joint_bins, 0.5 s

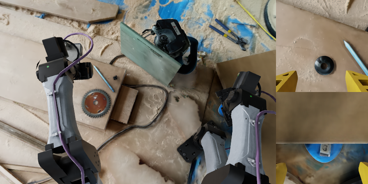R joints -64 54 31 -54 15 48, 34 -376 55, -14 -31 -94, -92 40 0, 87. L joints -20 135 124 -55 6 15, 518 10 106, 34 -23 -91, -58 -82 -1, 54. Camera 149 -9 770, 22 -16 -96, -61 -79 -1

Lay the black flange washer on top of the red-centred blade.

122 131 105 163 132 120 238 129 133 118 141 136 143 147
